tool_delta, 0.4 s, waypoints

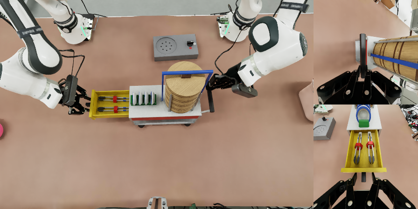R -341 774 290, 50 87 1, 4 -1 -100, 56. L 228 714 348, -58 82 -1, -82 -58 -2, 20. Camera 933, -2 94 35, 100 2 0

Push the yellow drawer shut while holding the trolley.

R566500534500501501501 L500500500500500500480
